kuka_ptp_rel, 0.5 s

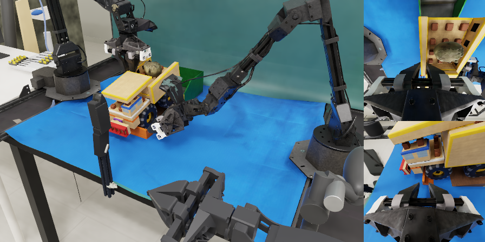R joints 19 22 34 30 -27 -16, -114 21 49, -5 86 -51, 100 3 -3, 24. L joints -6 -7 24 4 74 -96, -21 167 163, 7 0 -100, -2 -100 0, 15. Camera -777 -448 546, 75 42 -51, 49 -87 0

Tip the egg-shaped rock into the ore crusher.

R: GRIP(24.2)
L: PTP_REL {A1 3.54, A2 -0.69, A3 -1.06, A4 -4.16, A5 1.43, A6 5.02}
L: GRIP(0.0)
